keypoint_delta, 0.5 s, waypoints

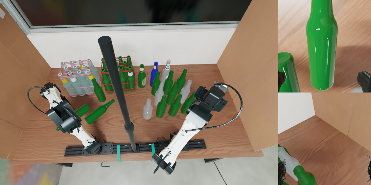R 371 603 384, 61 38 70, 75 0 -66, 91. L -495 867 426, 0 100 0, -69 0 72, 91. Camera 1008, -1 84 55, 100 1 0

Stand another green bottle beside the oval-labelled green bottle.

R500500500503500497497500503 L503582494502503496510495491
